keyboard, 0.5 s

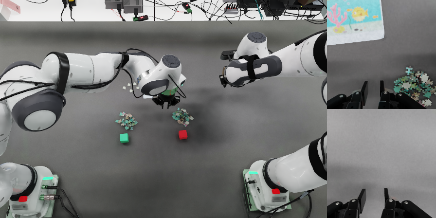R 358 940 549, 0 100 0, 99 0 16, 35. L 26 968 433, -4 100 -7, 100 3 -3, 25. Camera 1024, 2 92 40, 100 -2 0

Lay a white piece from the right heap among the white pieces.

L> d48 f3 s33 i2 e1 j1 x1
